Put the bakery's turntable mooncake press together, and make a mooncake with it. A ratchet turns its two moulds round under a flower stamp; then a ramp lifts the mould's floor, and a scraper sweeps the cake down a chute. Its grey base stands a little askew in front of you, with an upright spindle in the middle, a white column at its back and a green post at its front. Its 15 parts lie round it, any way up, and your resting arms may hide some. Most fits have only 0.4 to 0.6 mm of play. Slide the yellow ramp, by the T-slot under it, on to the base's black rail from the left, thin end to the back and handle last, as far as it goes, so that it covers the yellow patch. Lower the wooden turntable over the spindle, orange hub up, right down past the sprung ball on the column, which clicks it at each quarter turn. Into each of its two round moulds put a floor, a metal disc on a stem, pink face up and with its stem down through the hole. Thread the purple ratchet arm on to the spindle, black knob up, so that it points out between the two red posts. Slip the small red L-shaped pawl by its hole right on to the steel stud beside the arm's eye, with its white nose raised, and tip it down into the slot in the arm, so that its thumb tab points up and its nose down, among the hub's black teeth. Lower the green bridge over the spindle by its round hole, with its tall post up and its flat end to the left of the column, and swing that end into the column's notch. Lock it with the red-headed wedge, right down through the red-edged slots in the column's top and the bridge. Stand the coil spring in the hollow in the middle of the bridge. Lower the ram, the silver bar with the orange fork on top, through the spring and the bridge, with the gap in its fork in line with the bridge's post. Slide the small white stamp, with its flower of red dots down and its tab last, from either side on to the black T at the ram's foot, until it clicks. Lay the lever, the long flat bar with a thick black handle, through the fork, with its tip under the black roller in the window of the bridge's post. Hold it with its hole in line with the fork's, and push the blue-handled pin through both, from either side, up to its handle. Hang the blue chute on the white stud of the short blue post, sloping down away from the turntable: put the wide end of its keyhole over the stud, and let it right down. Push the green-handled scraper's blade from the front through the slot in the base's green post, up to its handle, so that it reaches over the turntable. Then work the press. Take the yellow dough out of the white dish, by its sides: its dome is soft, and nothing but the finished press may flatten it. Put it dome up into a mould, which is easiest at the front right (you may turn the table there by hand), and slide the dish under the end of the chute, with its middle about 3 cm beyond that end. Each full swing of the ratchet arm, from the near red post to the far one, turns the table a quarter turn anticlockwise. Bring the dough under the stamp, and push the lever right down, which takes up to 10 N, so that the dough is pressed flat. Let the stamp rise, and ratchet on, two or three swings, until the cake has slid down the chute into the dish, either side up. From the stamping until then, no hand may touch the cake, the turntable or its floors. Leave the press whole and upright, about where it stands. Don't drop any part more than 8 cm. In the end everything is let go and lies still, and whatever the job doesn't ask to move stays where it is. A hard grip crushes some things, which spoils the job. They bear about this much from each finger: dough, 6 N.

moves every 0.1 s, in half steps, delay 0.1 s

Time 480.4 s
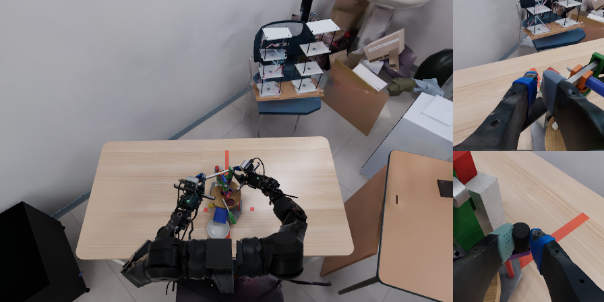C559 R499770395427538558562501578014e550725318 L472746375535520591593498464003e421731283

L494500502
L494500502
L496500502
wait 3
R519500489 L487508475500512498513
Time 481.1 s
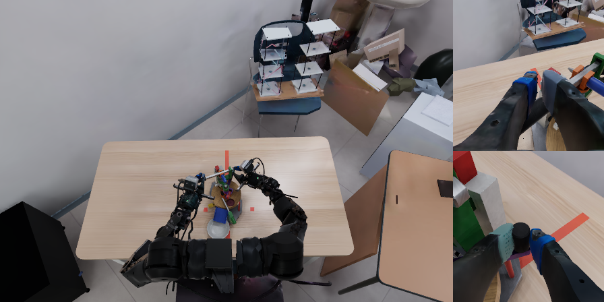C559 R499770395427538558562501578014e550725317 L472746375535520592594498465003e420730282

R535502480 L477518449502524496513
R539504478 L475522448502520500507
R542504468 L477524449500520500515
R547502457 L475524440502526498515
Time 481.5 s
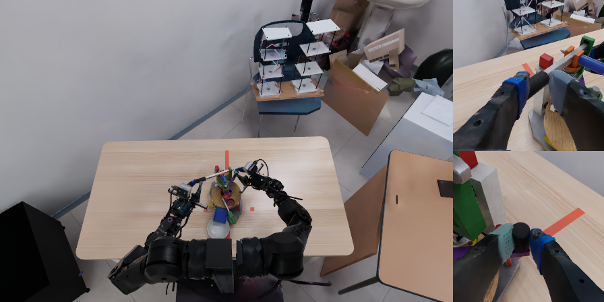C559 R503770393428538558562499578014e554725315 L468747367547517587588497453019e414723277

R542504458 L475526450500520500508
R535506452 L475526448500520498514
R531506442 L473524440502526496514
R527506445 L475528450500520500507
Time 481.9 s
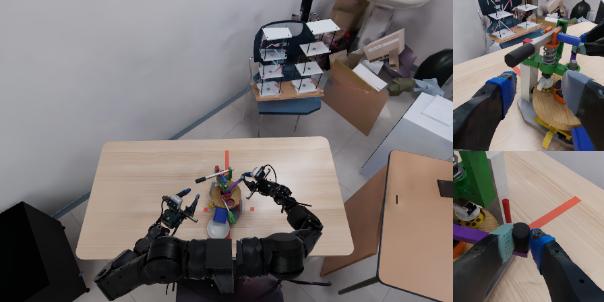C559 R510770385428537559563499578014e562724308 L464751356561513578579497438039e408715273

R519508441 L475526450500520500515
R514506433 L474524438502526498514
R510508438 L475526448500520500507
R500510434 L475528446498520500514
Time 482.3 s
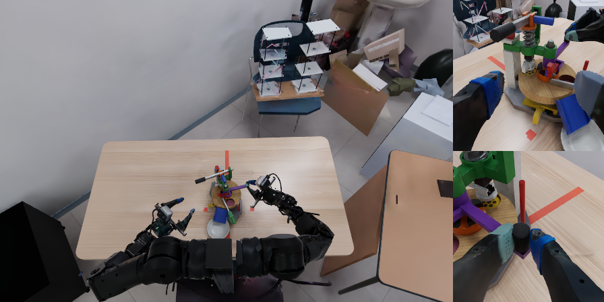C559 R514770376429537559563499577014e569722301 L459754346573510567568498427056e405709273

R492508429 L476528436500526498514
R490508435494498502490 L475528446498522500507
R483510439494496504490 L475526448498522498515
R477510441494496502490 L473524440502526498514
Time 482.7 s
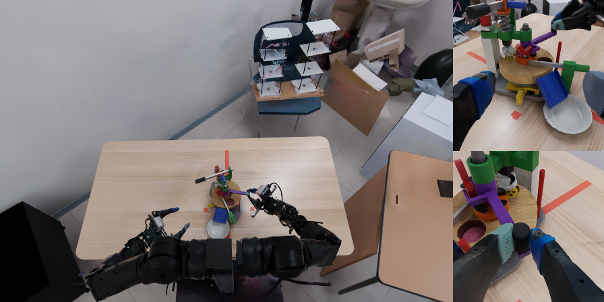C559 R514770367429537560565499576014e572720295 L454758335583508554555499416072e405708273

R477508447494496502490 L475524450500518500507
R475508452494494502490 L489516477498508498500
R474508456496494502490 L500506492
R493506490496494502490 L502502496
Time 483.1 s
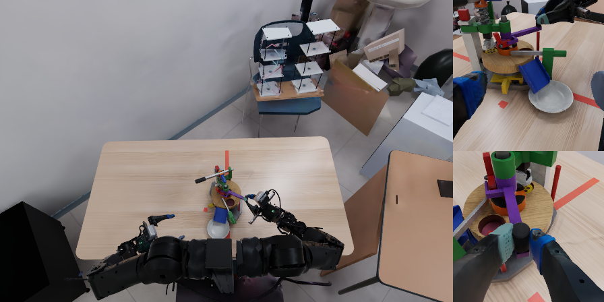C559 R511770361430537561566499575014e574719292 L450761328589507545545500411083e405709274

R511504519496494502490 L502502494
R519502551 L502504494
R520504567 L504504494
R509502545 L504502496
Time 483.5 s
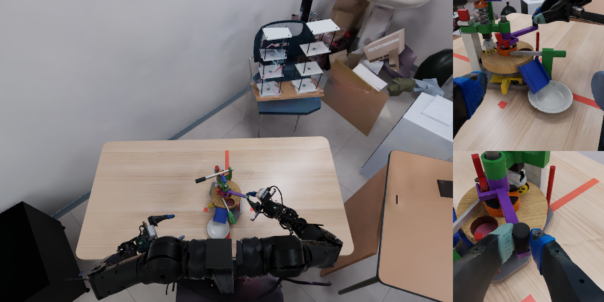C559 R513770366428537559563501577014e572720294 L450761328589507545545500411083e405709274

R499500548
R493500560 Le496494508
R493500546 Le495492510
R483500547
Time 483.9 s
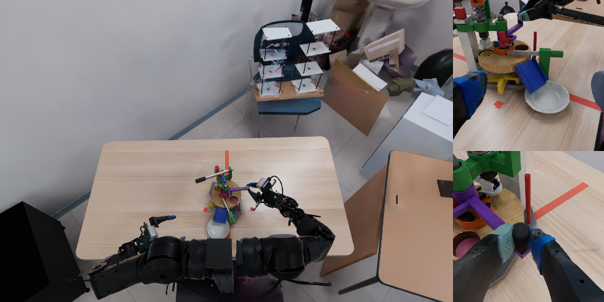C559 R514771376428537559563501577014e568722301 L451762327589507544545498410083e405709275

R477500557 L496498504
R479500543 L498498502
R472498538
R466500538
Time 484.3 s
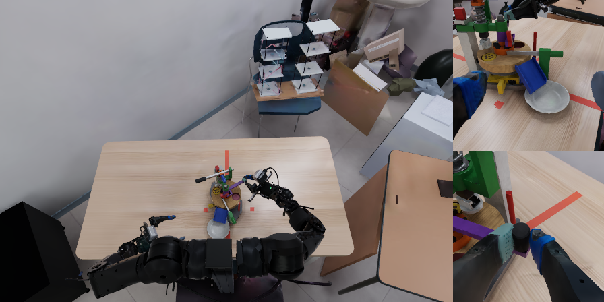C559 R511771385428537559563501577014e562724308 L451762327589507544545499410083e405709275

R466500538
R466500528
R469500520
R473500516
